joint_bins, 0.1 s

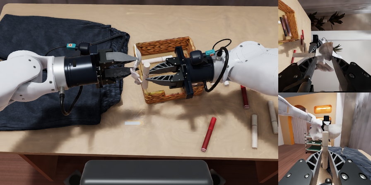R joints -9 -51 -36 -69 100 -41 69, 405 -14 217, -13 99 1, 99 13 1, 14. L joints 12 -29 18 -98 -147 36 -32, 399 22 267, 14 -99 -5, 1 -5 100, 38. Camera 8 3 851, 48 1 -88, 0 -100 -1

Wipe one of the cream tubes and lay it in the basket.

128 128 128 128 128 128 128 0 131 126 128 132 133 128 124 0
